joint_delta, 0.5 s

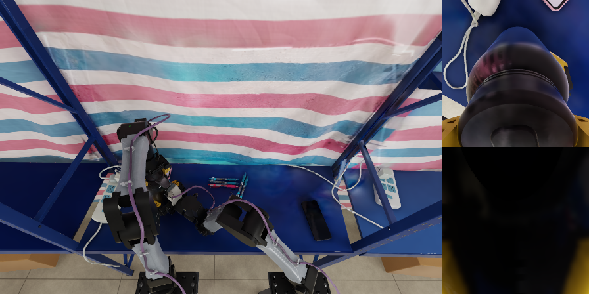R joints 60 141 73 64 4 0, 321 290 64, 56 82 -8, 82 -57 0, 90. L joints 12 105 104 -90 0 -29, 323 297 195, -2 -1 -100, 65 -76 -1, 68. Camera -71 71 876, 62 -2 -78, 0 -100 3

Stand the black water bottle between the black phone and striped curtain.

R493500494511464498481 L500500500500500501488
